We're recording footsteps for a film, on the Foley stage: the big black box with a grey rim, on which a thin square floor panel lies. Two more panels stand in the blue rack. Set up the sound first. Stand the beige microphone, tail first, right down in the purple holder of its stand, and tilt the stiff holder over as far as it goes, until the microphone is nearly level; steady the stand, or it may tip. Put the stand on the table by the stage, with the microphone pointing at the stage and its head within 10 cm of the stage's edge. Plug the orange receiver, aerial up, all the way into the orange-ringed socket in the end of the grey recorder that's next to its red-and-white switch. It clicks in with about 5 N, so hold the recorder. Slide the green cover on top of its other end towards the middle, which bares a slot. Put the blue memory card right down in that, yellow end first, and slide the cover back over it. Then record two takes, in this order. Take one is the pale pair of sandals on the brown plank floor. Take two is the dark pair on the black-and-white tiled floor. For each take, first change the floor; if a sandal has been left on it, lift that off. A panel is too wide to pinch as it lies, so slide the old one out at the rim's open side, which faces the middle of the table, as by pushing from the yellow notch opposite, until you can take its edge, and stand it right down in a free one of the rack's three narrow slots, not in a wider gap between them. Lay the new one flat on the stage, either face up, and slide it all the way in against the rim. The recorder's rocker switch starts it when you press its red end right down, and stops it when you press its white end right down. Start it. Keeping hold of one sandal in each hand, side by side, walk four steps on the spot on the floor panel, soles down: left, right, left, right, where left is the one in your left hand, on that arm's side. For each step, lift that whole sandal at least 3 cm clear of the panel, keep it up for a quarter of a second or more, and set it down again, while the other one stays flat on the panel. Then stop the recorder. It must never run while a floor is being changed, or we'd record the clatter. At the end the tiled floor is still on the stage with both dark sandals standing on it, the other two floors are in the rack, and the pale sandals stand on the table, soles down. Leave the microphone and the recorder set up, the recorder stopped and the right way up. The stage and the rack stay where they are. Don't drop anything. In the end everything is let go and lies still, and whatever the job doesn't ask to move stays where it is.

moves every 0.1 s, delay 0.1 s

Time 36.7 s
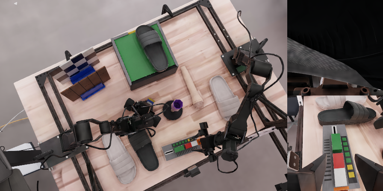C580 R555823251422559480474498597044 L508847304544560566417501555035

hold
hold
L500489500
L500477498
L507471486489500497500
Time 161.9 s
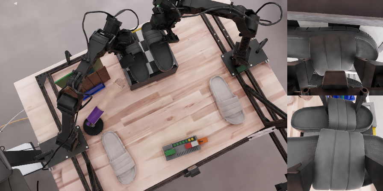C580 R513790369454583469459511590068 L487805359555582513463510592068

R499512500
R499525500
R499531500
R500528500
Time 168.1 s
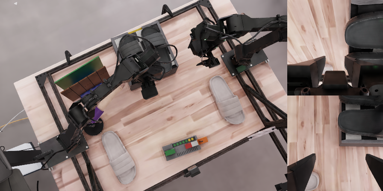C580 R554781341458588479456500590079 L510796319536593500473510596035

R543500463498487506500 L537516453502502503485
R538500466496487506500 L538517454503502502490
R527500475496490504500 L538516454503501500486
R519500482497492503500 L538516454504500499491
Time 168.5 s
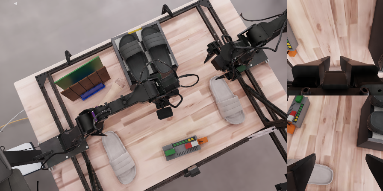C580 R571781326455584469441499581079 L525802299532595502475506597017

R508500492498497501500 L538517454504500497485
R503500498 L538518455504500496490
L539518455504499494500
L538519455505498493500
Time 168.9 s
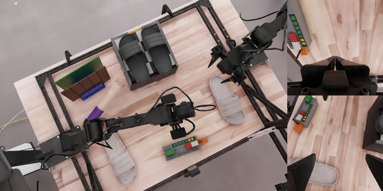C580 R574781323455582465438500578079 L540810281536593508476501597000

L538521456504497492500
L538522456504497491500
L535526461503497491500
L532527465502497490500
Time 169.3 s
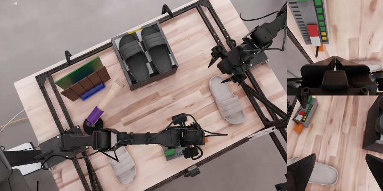C580 R574781323455582465438500578079 L555819263546587515472498596000

L520530478501498493500
L510531489501499497500
L504527498
L502522499
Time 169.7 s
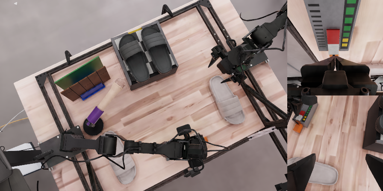C580 R574781323455582465438500578079 L562831255553583518470499595000

L500517500
L500515500
L499510500
L498507499
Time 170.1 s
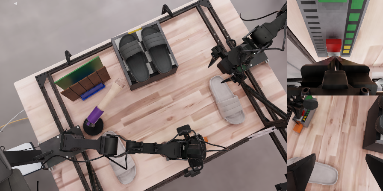C580 R574781323455582465438500578079 L563834255555582518469499595000

L497508500
L497507500
L497506499
L497507500
L497507500
L497507500
L497492500
L497478500
L481464503500501504516
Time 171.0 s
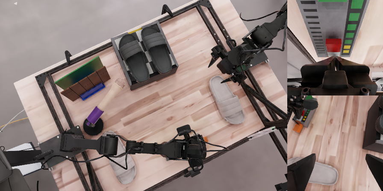C580 R574781323455582465438500578079 L562834255553583518470499595000

L468453505499502505516
L453459507499503507528
L445468508499504508517
L441473509499504507523
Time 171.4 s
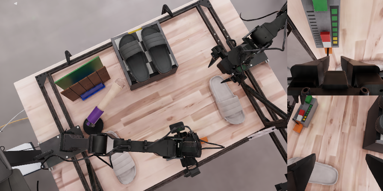C580 R574781323455582465438500578079 L549817257547587516472497596026

L441474510498504506515
L441475510498503504522
L440476509498503503515
L440477509499502501522
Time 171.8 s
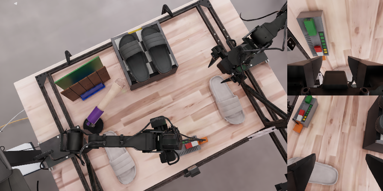C580 R574781323455582465438500578079 L525806261541590512477498597053

L440478510499502500514
L440478510499501498516
L440477510499500497509
L440478510501499495506
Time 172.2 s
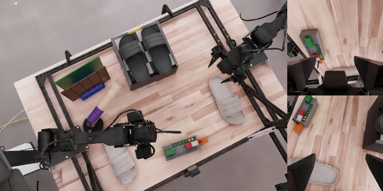C580 R574781323455582465438500578079 L504797264542590510479499598074

L440478511502499493500
L444480511503497492500
L449481510503496491500
L462486507503497492500
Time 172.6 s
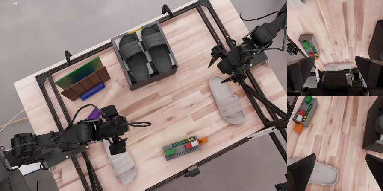C580 R574781323455582465438500578079 L478787269551585513476499597079

L474490505502497494500
L488496501
L496499500
hold
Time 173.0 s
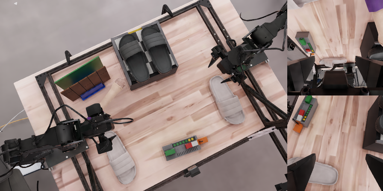C580 R574781323455582465438500578079 L469784271556581517473499596079

hold
hold
hold
hold
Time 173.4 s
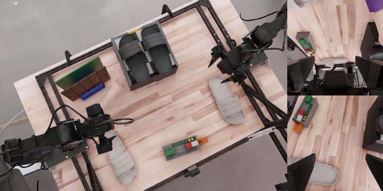C580 R574781323455582465438500578079 L469784271556581517473499596079

hold
hold
hold
hold
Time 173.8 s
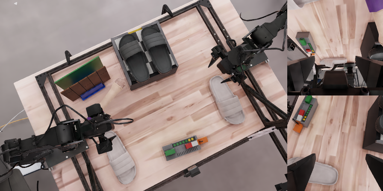C580 R574781323455582465438500578079 L469784271556581517473499596079

hold
hold
hold
hold
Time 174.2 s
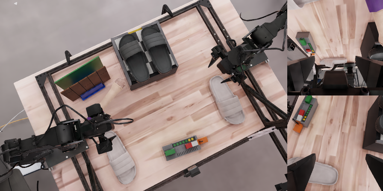C580 R574781323455582465438500578079 L469784271556581517473499596079

done
